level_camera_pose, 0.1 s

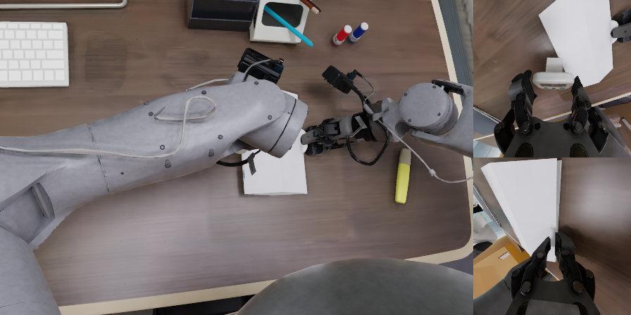R 324 830 238, -64 77 -4, 77 64 6, 8. L 158 744 220, 8 98 20, 92 0 -40, 72. Camera 850, 21 95 22, 98 -21 0
R581707309436577496577564506008 L540686305508598520592500460072

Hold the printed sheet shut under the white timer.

R581707309436577496576564506000 L540686305508598520592500461061
